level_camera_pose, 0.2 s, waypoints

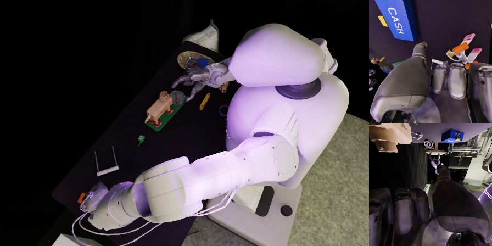R -15 834 653, -69 41 -59, 66 70 -28, 80, tips -61 -49 201, -59 -145 201, -25 -77 96, -5 -81 91, 14 -87 80. L -284 922 207, 15 99 4, -94 13 31, 71, tips -52 55 200, -51 138 199, -22 72 103, -2 75 100, 16 82 87. Camera 1045, 0 86 51, 100 0 0
R496708413431541441566570472080t500500500i500500500m500500500r500500500l500500500 L429731302515599504406513531071t500500500i500500500m500500500r500500500l500500500

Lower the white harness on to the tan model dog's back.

R496708413431541441566570472082 L426732303512599501405511531079t499498500i499502500
